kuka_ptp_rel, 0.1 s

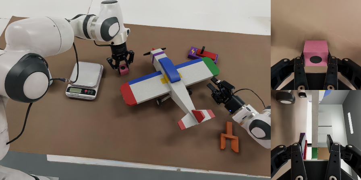R joints 3 11 -16 -158 128 93 101, 508 -313 84, 76 65 0, 0 0 100, 50. L joints -11 37 -19 -86 -5 111 -51, 581 108 18, -30 -17 -94, 49 -87 0, 45. Camera -4 8 856, 49 3 -87, 9 -100 2

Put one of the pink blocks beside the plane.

R: GRIP(49.6)
L: PTP_REL {A1 0.06, A2 0.04, A3 -0.03, A4 0.12, A5 -0.08, A6 -0.08, A7 0.05}
L: GRIP(68.0)
